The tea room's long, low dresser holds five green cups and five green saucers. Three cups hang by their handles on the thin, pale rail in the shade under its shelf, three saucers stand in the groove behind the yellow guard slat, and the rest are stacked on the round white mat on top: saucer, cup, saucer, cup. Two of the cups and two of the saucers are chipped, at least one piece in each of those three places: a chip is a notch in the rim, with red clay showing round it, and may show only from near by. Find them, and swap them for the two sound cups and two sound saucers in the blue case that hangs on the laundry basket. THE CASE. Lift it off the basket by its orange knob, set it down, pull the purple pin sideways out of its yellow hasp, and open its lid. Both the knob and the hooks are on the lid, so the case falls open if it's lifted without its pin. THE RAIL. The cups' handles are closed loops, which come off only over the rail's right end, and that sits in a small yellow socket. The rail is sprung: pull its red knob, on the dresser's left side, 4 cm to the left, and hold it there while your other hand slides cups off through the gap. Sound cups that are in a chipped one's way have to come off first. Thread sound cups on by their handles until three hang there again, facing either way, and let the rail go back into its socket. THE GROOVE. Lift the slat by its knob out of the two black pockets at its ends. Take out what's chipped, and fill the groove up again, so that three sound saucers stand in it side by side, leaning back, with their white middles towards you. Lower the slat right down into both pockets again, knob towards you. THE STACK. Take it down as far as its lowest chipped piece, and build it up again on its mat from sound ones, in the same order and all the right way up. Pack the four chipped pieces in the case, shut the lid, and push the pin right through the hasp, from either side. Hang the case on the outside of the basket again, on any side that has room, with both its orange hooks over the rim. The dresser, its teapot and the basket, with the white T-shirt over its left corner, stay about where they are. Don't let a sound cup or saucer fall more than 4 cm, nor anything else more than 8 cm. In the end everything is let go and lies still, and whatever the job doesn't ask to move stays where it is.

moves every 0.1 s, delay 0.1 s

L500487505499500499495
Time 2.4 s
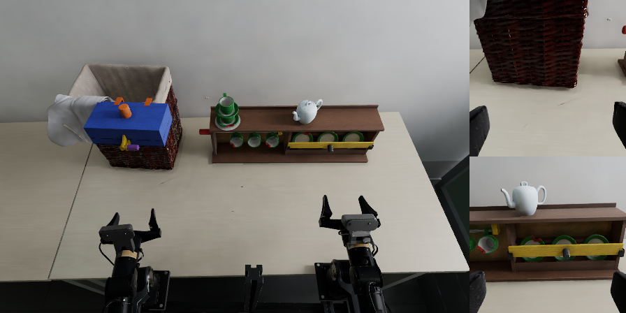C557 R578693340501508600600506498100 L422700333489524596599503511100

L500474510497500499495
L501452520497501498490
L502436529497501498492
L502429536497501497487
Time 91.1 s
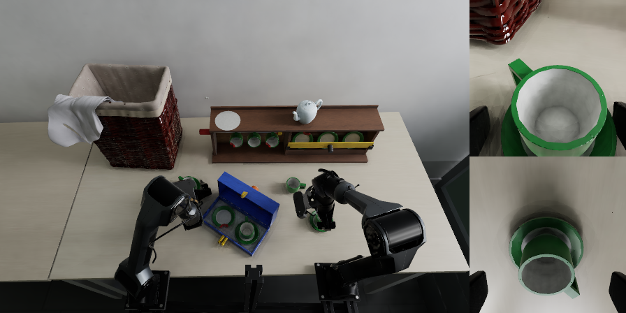C557 R574734343517599501503498600097 L450748381478550584597501525097

L502499501500501499485
L502500501500501500485
L501500500500500500485
L500500500500500500485
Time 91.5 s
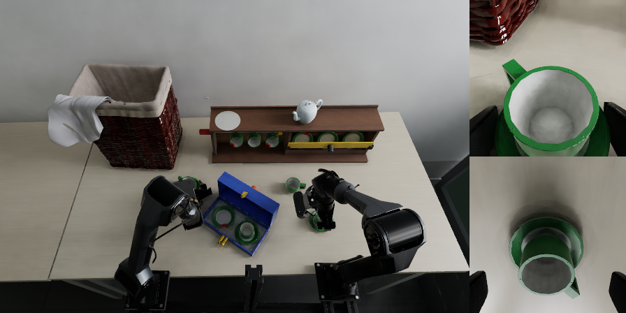C557 R574734343517599501503498600097 L451747382479550584597501524083

L500500500500500500492
L500500500500500500492
L500500500500500500492
hold
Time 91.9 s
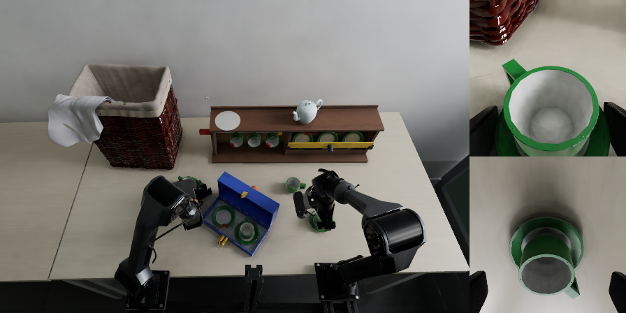C557 R574734343517599501503498600097 L451747382479550584597501524083

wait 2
L500487500
L500474500
L499455505500508500490
L495444509499515501490
L501439512499520502490
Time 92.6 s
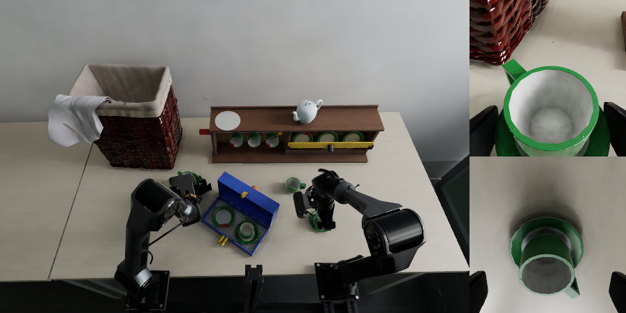C557 R574734343517599501503498600097 L451738383483549585598498520083

L511438514499524503490
L521440516499524503490
L527440519500524503490
L531441521501523503490
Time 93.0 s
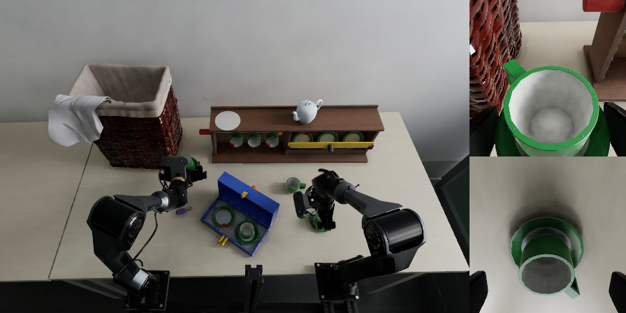C557 R574734343517599501503498600097 L454717389504550587600499497083

L533442522501522502490
L536446525500521502490
L538449528500520502490
L543459534500519502490
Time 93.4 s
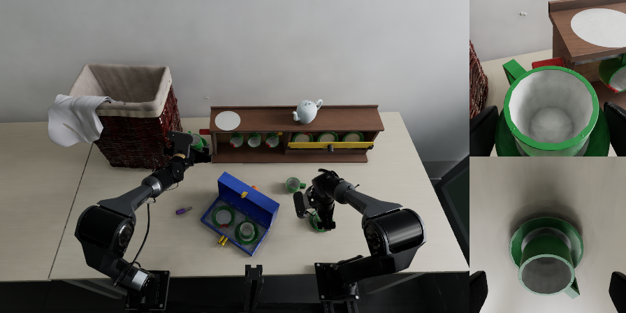C557 R574734343517599501503498600097 L465699399524549584596499473083

L546471538500517502490
L546487542499515502490
L546496544499512501490
L542505540499510500490
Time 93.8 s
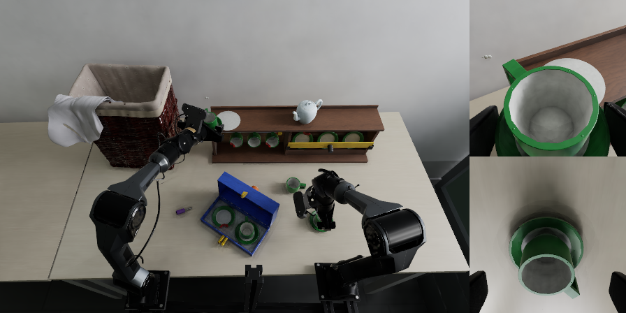C557 R574734343517599501503498600097 L479690414538548579590500457083

L539509534499508501490
L529510524500506501490
L522507516500505500490
L513502507500503500490
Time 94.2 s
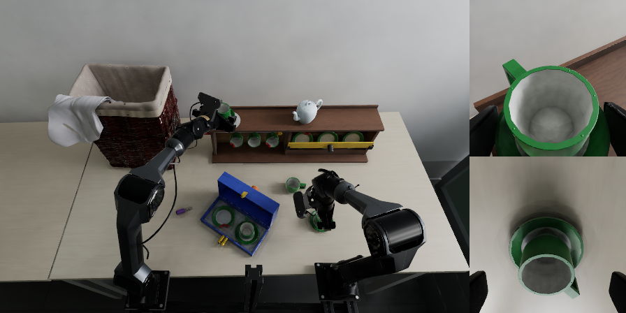C557 R574734343517599501503498600097 L489694426543550576587501450083

L509497501
L506494498
L506493497
L506494497
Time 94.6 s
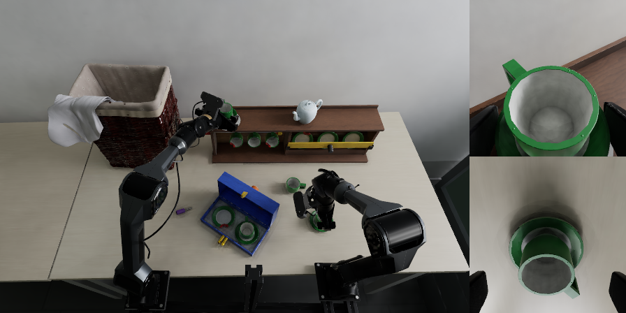C557 R574734343517599501503498600097 L491696428543550575586501449083

L505494497
L504495498
L502495499
L501496499
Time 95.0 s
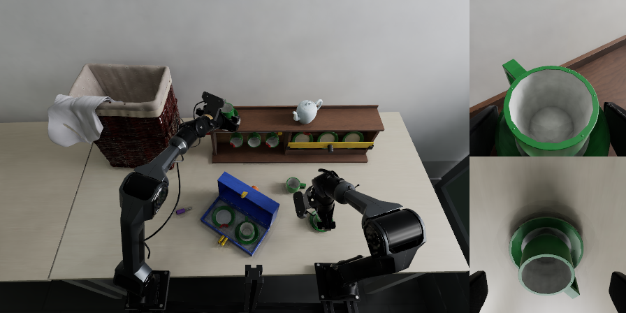C557 R574734343517599501503498600097 L492695427544550574586501448083

L501497499
L500497500
L500498500
hold
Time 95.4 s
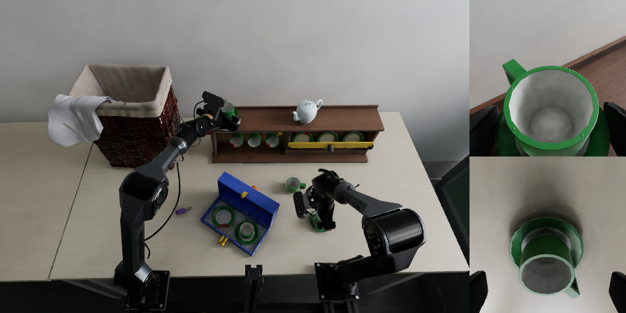C557 R574734343517599501503498600097 L492695427545550574586501448083

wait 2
L500505500
L500510500
L500513500
L500515501
L500515501
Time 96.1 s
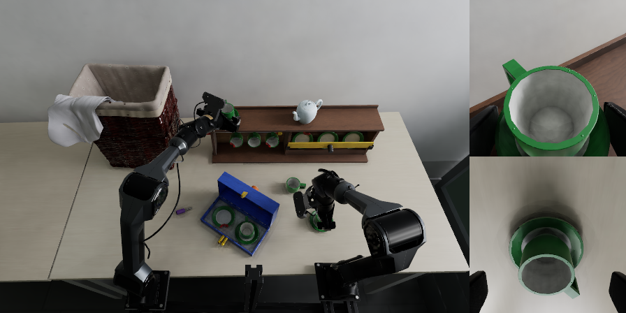C557 R574734343517599501503498600097 L492696427545549574585501448083

L500516501
L500515501
L499513501
L499511501
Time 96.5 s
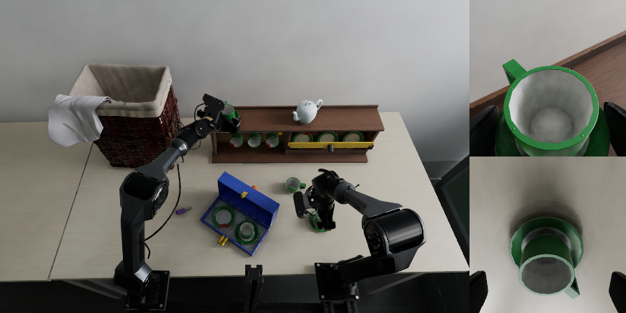C557 R574734343517599501503498600097 L493697427545549575585501447083

L499510501
L499510501
L499510501
L499509500
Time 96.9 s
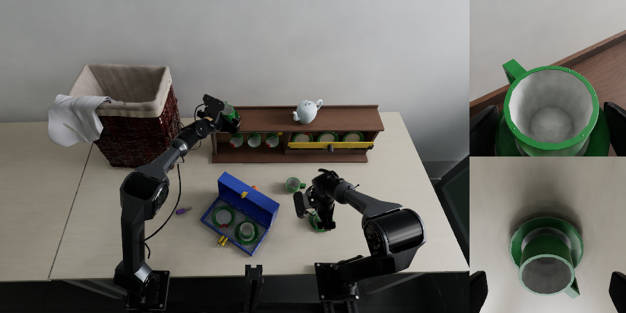C557 R574734343517599501503498600097 L492698427545549575585501448083

L500505500
hold
hold
hold
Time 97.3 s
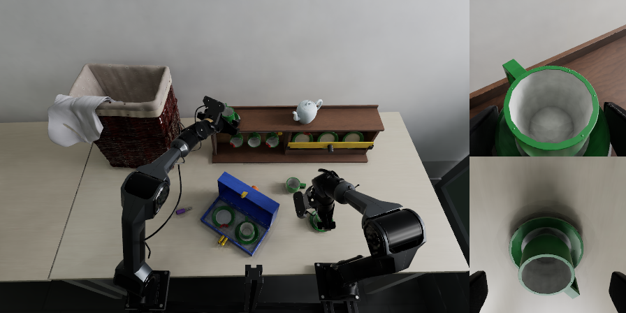C557 R574734343517599501503498600097 L492700427545550574586501448083

hold
L500499500500500500514
L500500500500500500510
L500499500500500500505
hold
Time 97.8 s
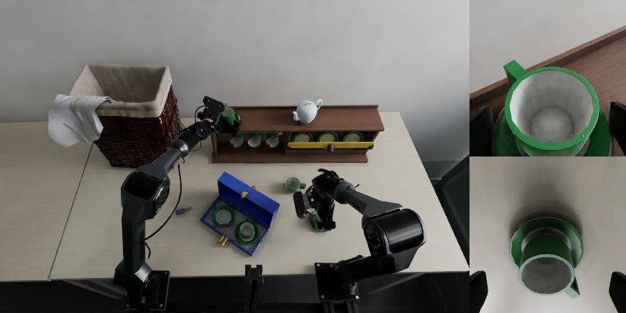C557 R574734343517599501503498600097 L492700427545549575586501448093

hold
hold
L493494490
L485488481
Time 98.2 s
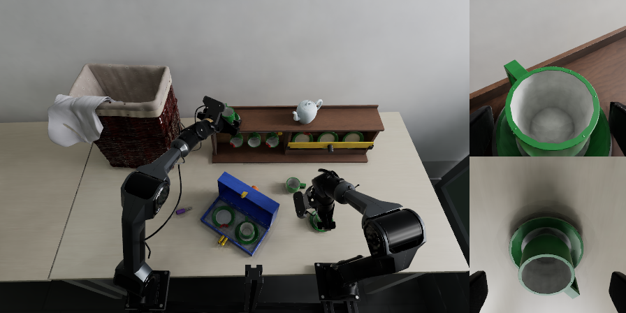C557 R574734343517599501503498600097 L492700427544550575586501448093

L479482470
L476478465
L477484453500500503500
L481492443499502506500
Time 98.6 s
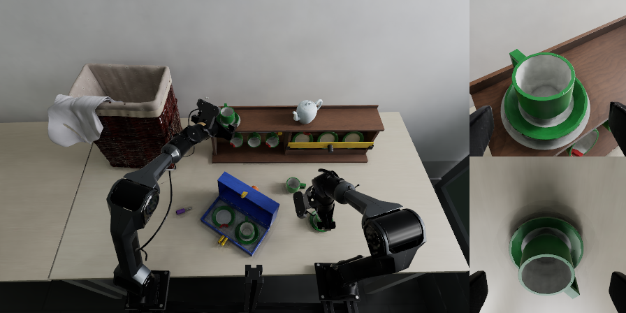C557 R574734343517599501503498600097 L487693414545550574585502447093

L484504432498503508500
L488513425498505509500
L491521422497506509500
L493525423497507508500
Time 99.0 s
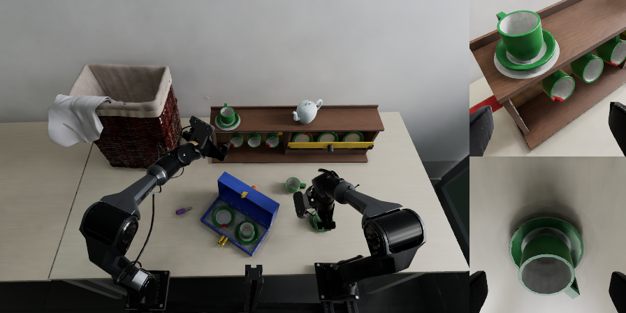C557 R574734343517599501503498600097 L483694393544555571582507444093

L495529424497507506500
L496532425497508505500
L501537428497509503500
L505541430497510502500
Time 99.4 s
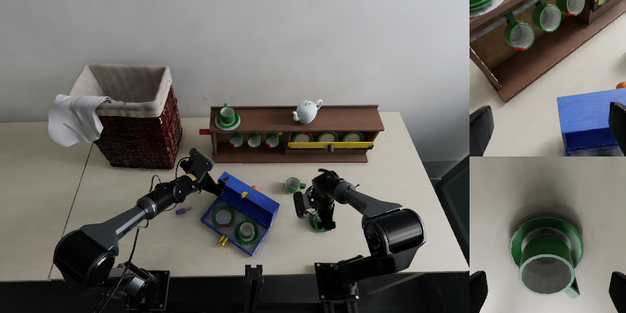C557 R574734343517599501503498600097 L482703367546561565576511436093

L512544433496512500500
L517546436496513499500
L522546440495515497500
L525546443494515496500
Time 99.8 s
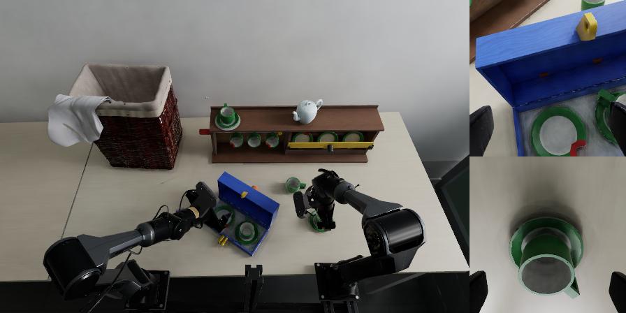C557 R574734343517599501503498600097 L487717344554564555566509425093

L524542453494513496500
L522537462495511497500
L517528475497508498500
L512521483498506498500
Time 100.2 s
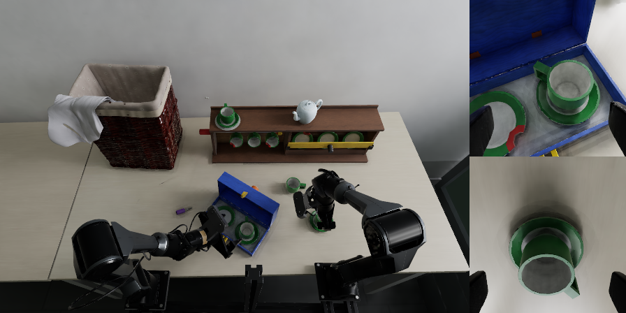C557 R574734343517599501503498600097 L495730329564564542554502416093

L505513491499503499500
L500508495
L497505497
L496505498
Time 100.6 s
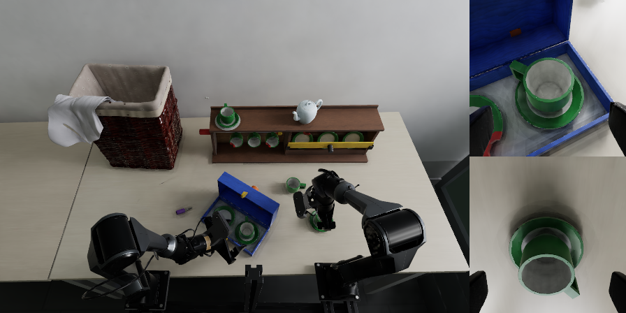C557 R574734343517599501503498600097 L499733327567563540551500414093

L495506498
L496505499
L498503499
hold
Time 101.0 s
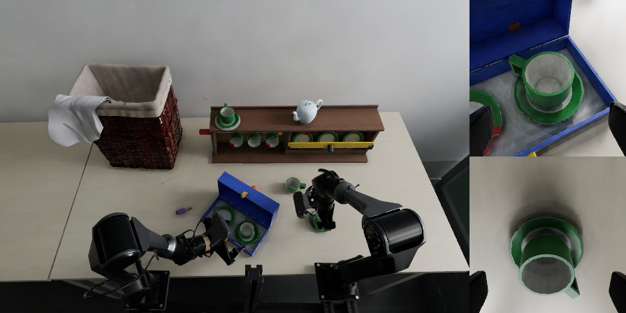C557 R574734343517599501503498600097 L498735326566564539551500414093

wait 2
L504507505
L509514509500499501500
L515518512
L519517515
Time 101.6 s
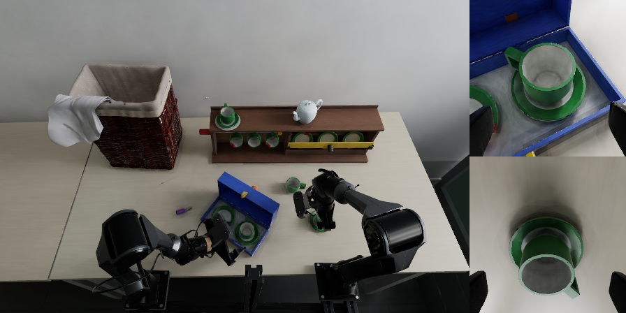C557 R574734343517599501503498600097 L499739327565566538550501413093

L519514515
L518512514
L518510513
L516511511
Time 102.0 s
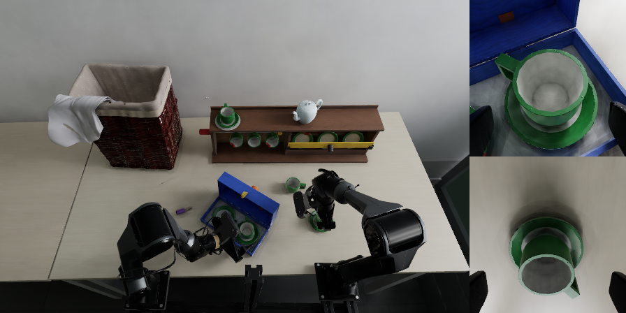C557 R574734343517599501503498600097 L504744331565565539551501414093

L513512509
L510512507
L505510505
L500508502
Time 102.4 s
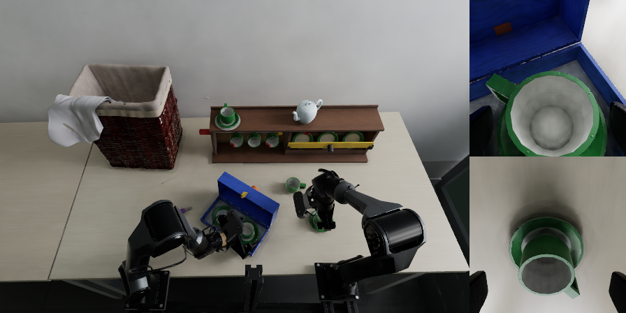C557 R574734343517599501503498600097 L509746334567563540552499414093

L497507500
L497506500
L497506500500501503492
L497506500500501503492
